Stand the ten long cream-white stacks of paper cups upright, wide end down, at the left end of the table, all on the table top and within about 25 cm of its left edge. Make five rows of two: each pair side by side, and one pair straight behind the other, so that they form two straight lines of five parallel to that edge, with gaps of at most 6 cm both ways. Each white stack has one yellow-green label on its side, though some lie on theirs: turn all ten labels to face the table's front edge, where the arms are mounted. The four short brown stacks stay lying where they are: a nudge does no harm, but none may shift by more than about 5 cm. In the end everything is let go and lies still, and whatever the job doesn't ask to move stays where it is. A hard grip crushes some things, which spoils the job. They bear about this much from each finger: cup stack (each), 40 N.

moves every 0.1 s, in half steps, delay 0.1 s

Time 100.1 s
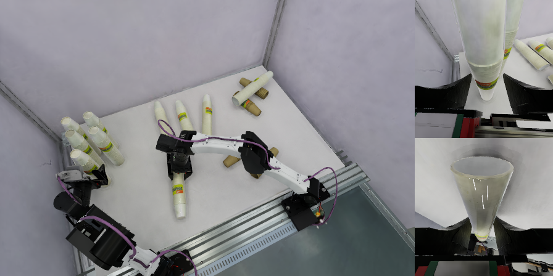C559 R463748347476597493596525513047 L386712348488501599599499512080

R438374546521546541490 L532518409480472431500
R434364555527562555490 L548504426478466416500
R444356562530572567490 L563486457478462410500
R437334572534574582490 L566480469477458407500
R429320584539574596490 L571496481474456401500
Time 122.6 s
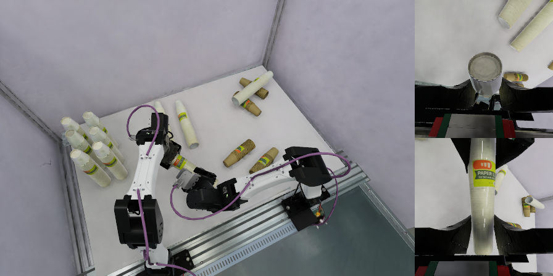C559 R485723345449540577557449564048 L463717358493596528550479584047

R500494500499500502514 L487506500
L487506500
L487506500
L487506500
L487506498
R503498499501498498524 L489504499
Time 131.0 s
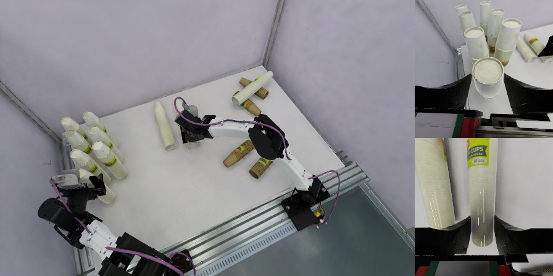C559 R473749401469579553594516531046 L393699336487515598599502513080

R497434507507496503490 L540532426491498478500
R487404514514494509490 L542550407484488459500
R480378486525480516490 L557538403476470442500
R475352459539468525490 L573518411474458433500
R481338423553454532490 L603496440473452425500
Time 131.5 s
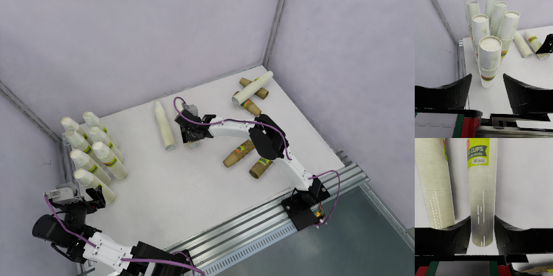C559 R475746399468579553593514535046 L397698321479522595597491524080

R473328399564444537490 L615484462471446420500
R471336378574438540490 L623474492470448417500
R478350374577438539490 L631474513470452417500
R491368379579442533490 L626488524468454418500
R497376381580444527490 L616502526462452420500
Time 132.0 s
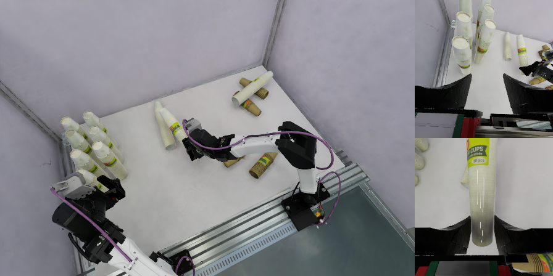C559 R478732372439558554569507572046 L421683324473540588583463542080

R490380389576450523490 L606510528460446430500
R485386391571452518490 L596514530457442437500
R477394412560462517490 L591522536454444452500
R476404429550472517490 L584528542454446463500
R480418457536484517490 L565534540456452477500
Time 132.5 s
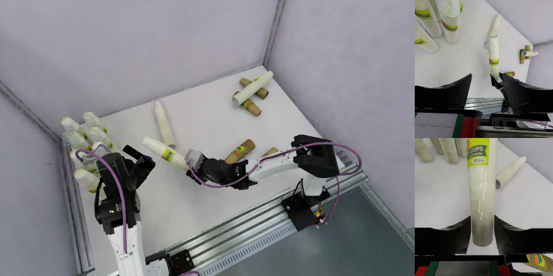C559 R477725349420540545540479589046 L447680338481565574560448561080

R486428478525492516490 L549538537460458486500
R493438492516498517490 L524536520469466494500
R496444500510500516490 L509528509478474500500
R496446500508502517490 L496518494485482504500
R496448500506502516490 L493510488488488506500
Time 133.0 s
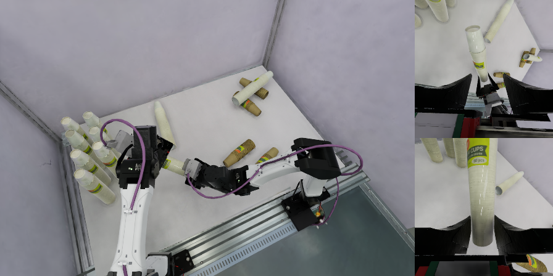C559 R476722346418536545536472589046 L456683347478577561547454575080

R496448498505502518490 L490510484490490506500
R496448498505500518490 L490512484490492506500
R495448497505500518490 L490514484490494506500
R495448497505500518490 L492514485490494506500
R496448498506500516490 L492514485490496506500
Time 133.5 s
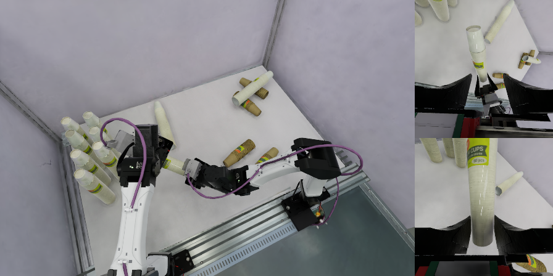C559 R476722346418536545537472589046 L456683347477576560546454576080

R496450498506500516490 L492514485490496506500
R496450498504500515490 L492514485490496506500
R496450498503500517490 L492514485490496506500
R496450498503500517490 L492514485490496506500
R496450498503502517490 L493512486490496506500
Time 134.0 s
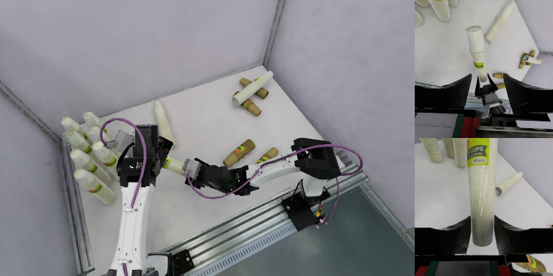C559 R476722346418536545536472589046 L455683346476577559546455577080

R496450498503500517490 L496510489493496506500
R496450498503500517490 L499508493495498502500
R496450498503500517490 L497504496
R496450498503500517490
R496450498503500517490
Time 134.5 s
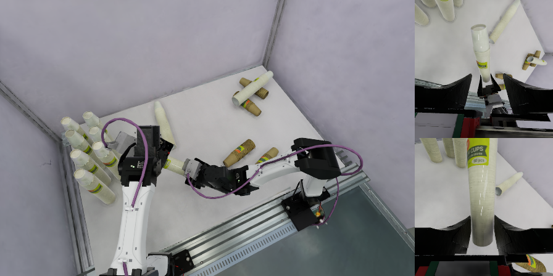C559 R476722346418536545537472589046 L455685345474578557546458578080

R496452498504502515490
R495460497503502512490
R497476496503502508490
R499492497
hold
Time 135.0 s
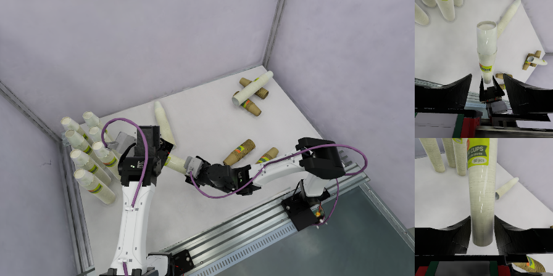C559 R475716346416530546539473588046 L455685345474579556546459579080

hold
hold
hold
hold
hold
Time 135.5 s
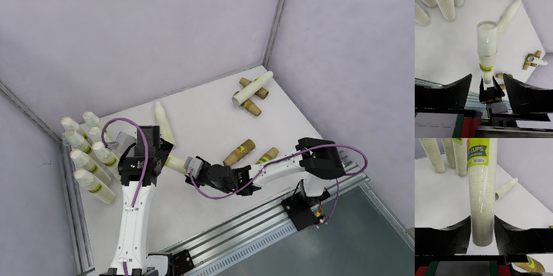C559 R475716346416529546539473588046 L455685345474579556546459579080

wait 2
L496508514
L492516525504500500500
R498500499 L484534543
L475548557
L470564554500500500500
L473572547496502500500
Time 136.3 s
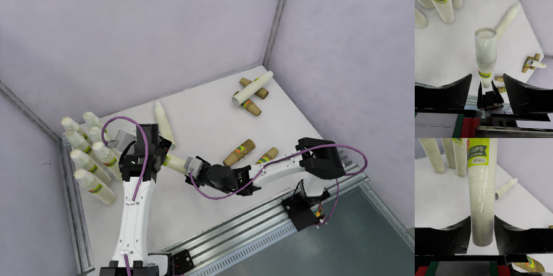C559 R475716346416529546539473588046 L452690350473579555544459580080

L483558532
L489544519498504499500
L492532516500504500486
L492528521500504500486
L495528515500506500472
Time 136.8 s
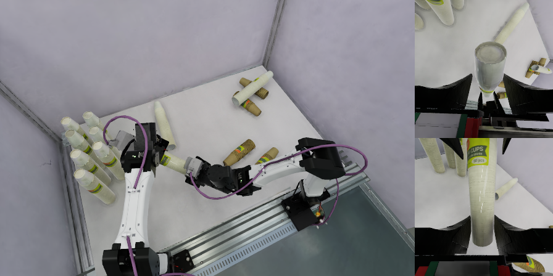C559 R475716346416529546539473588046 L449697354472580553543461581067

L496524509500506500481
L498518504500506500487
L497514501
L498514499
L498514499
L498514499500504500483
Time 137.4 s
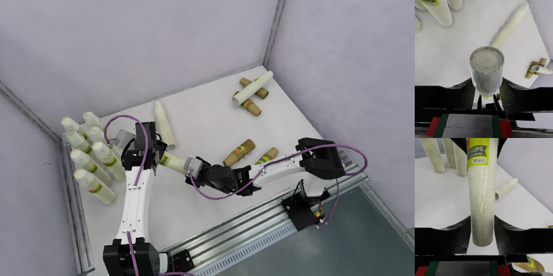C559 R475716346416529546539472588046 L449699356473580554543461581050

L498514499500504500483
L498516499500504500485
L498514499500504500488
L498514499500504500489
L498514499500504500489
R498500499499498502517 L498514499
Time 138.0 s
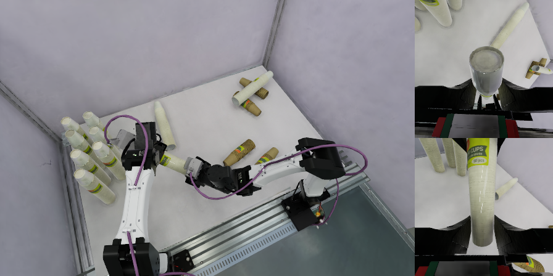C559 R475716346416529546539472588046 L449699356473580554544461581045

R497500501499498502517 L498514499
R498498499499498502514 L498514499
R500504500 L497510501
R503510499 L498504504
R503510499
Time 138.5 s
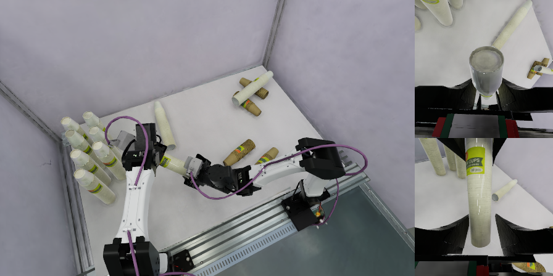C559 R474714346416527546540473588062 L449701355473580553544461581045

R503510499
R504510500498498495523
R504510500498498495523
R504512500500498496517
R504512500501498494500
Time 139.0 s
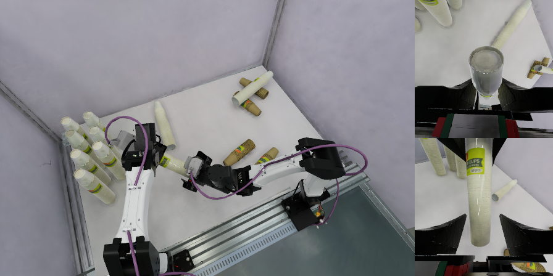C559 R474714346416527546540473588084 L449701355473580553545461581045

R504512500501498494500
R504512500499498493500
R504512500499498493500
R513514500500500491500 L495480496506500505490
R525518499499502488500 L492462494512500512490
R552518485497504483500 L472456498517498526490
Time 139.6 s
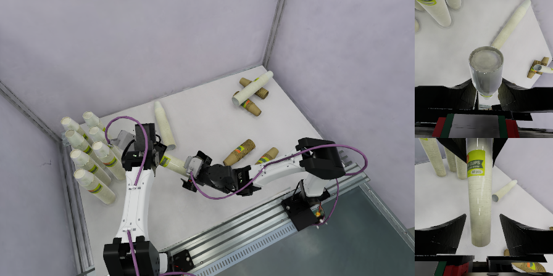C559 R474714346416527546540474588084 L449701356473580554546461580045

R578518471496506476500 L452452504521494541490
R568508483475514484500 L420456500522490561490
R549506508454524489500 L399458494520486576490
R508550568443540484500 L381450477518482588490
R476586611438552477500 L375430465520478594490
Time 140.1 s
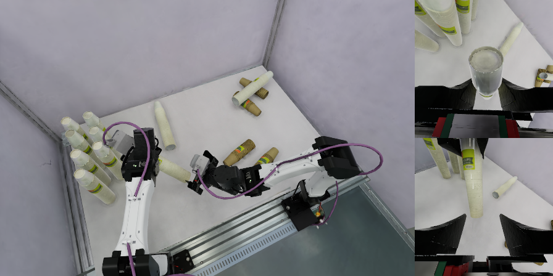C559 R479706344418531548547487587084 L437698353451563560555470578045

R459616633437556475495 L377416451522472594490
R461648630435554469495 L378408440523466591490
R469650618435552469500 L387424440518464579490
R468632611437550475500 L398442445513464566490
R467614606442548482500 L416466458507468550490
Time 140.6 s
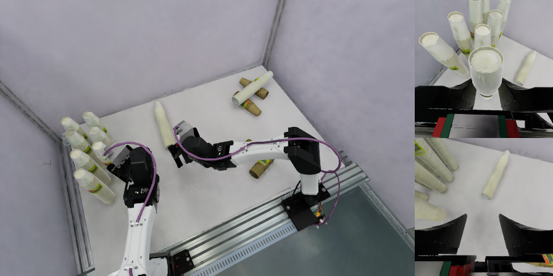C559 R464718373440552561575511565081 L418692343421527555555492583045

R474614601446546483500 L435482469503474537490
R481608586451540486500 L456484481501480525490
R483598574457534488500 L472484489503486517490
R492584554465526490500 L482488496502490510490
R496568540470520493500 L490496498502492505490
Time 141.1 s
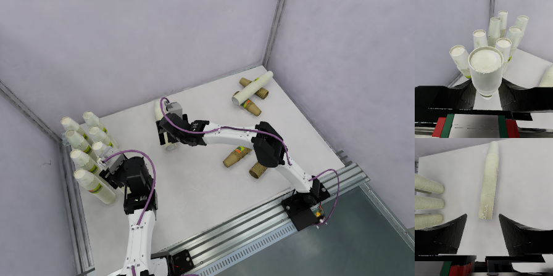C559 R450726395451562562587528541081 L410691339413514547548500588045

R508558521477512492500 L492498498501494503490
R512550512483508490500 L494500499501494503490
R522552501484504486500 L495502497
R523552498487502485500 L495502497
R527558495486502482500 L496502498
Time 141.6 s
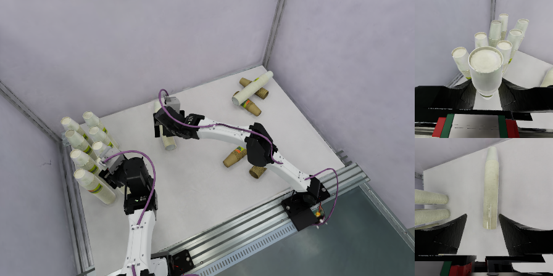C559 R447726398451562562587534535081 L409690339413513547547500588045

R529558496486502482500 L496502498
R528558498488502483500 L496502500
R529558496488502483500 L496502500
R528558498489502481500 L496502500
R528558498489500481500 L496502498
R528558498489500481500 L496502498
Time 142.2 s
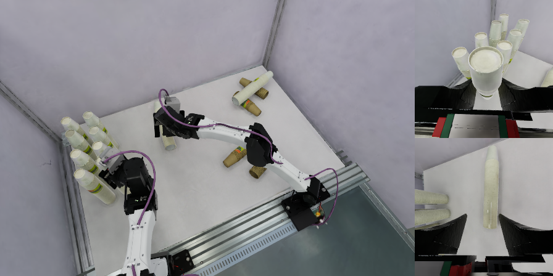C559 R447726398452563561588534534081 L409690339412513546547500588045

R528558498488500483500
R528558498490502484500
R528558498490502484500
R528558498491502482500
R528558498491502482500
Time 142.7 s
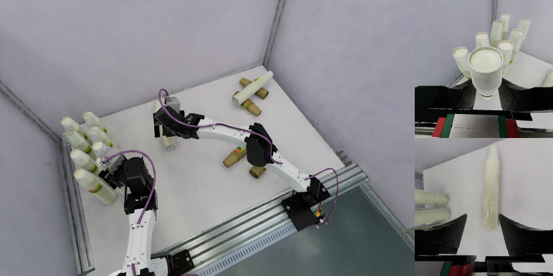C559 R447726398452563561588534534081 L409691338412513545545500589045

R528558498491502482500
R528556498491502482500
R528556498491502482500
R527554499490502484500
R525550499492502485500
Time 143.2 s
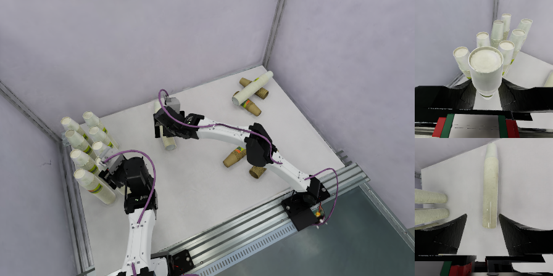C559 R448727398453564561588533534081 L409691338411513544545500589045

R524546500491502487500
R522546500491500487500
R522546500491500487500
R522546500491500487500
R523544498491500487500
R521544497493500486500
R520542496493500488500
R517540497494500488500
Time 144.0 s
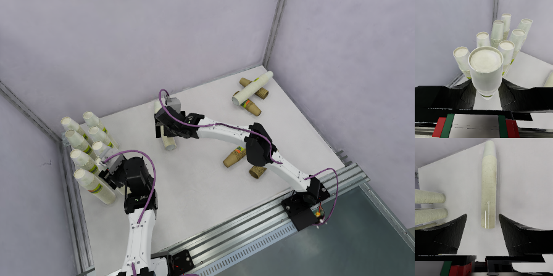C559 R449728398453565560588532533081 L409691338411513544545500589045

R517538497494500488500
R517538497494500488500
R516550499493500488500 L498504504
R513560502493500486500 L497510505
R512586508492500485500 L494522508
R509602513491502482500 L491532509
R504594515493502486500 L489544510
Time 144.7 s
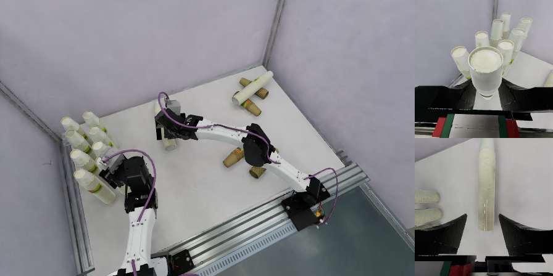C559 R449737399457569559590529533081 L408693339411513544545500589045

R497576516495500491500 L487548509
R499550511496500494500 L489544510
R498528508 L491538509
R497518507 L493526506506502501490
R501528507 L495520502506500501490
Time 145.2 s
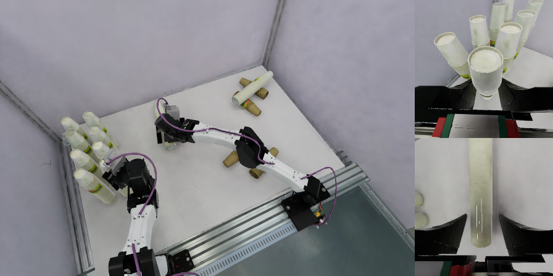C559 R447746401458570558591528532081 L407702341411514544545502589045

R501534507498500495486 L496508500504500500514
R501538507496500494486 L496504500504500500509
R510546502495500491472 L496504498503500499525
R516550499494498488481 L497508496501500498516
R522550495493498488471 L503504488499500497513
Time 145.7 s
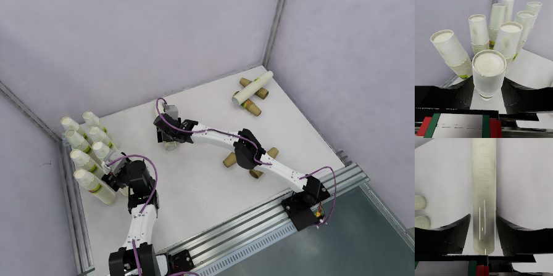C559 R445747403457568559590529532051 L407702342411512544545499589070

R523548493493498488482 L510500483501498498500
R523548493493498488484 L522502468499494497500
R523548493493498488487 L532506455496490498500
R520522494494498490487 L562524454490500493500
R519496493496498494487 L583540455485510489500
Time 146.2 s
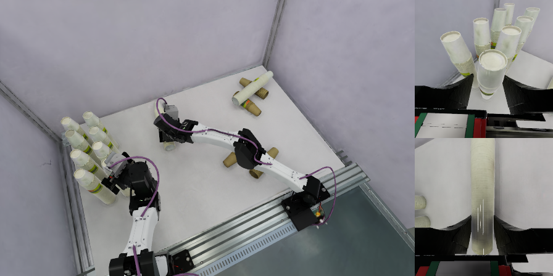C559 R445747403457568559590530532046 L410699339410510543543498590070

R516476481495496497490 L617520482496540476500
R513458468493492501490 L640496509507562466500
R521418457482486516490 L636470531519576456510
R523378451474480532490 L627456549522584449510
R533328445466474553490 L608456562518582444507
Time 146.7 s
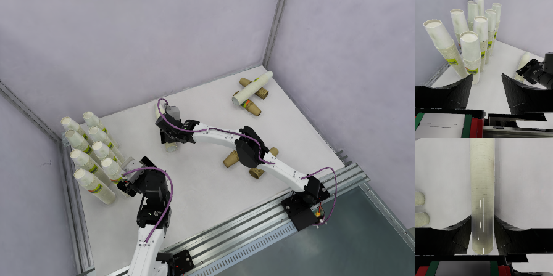C559 R449745398455572552589531533046 L433693341433516572570480569080

R533286449463472573490 L599462567514580442500
R539262454463474588490 L590462562512578442500
R544252454464472596490 L590456558513578440500
R552260447465470596490 L589446551513580435500
R560272440464468594490 L590432545514580433500
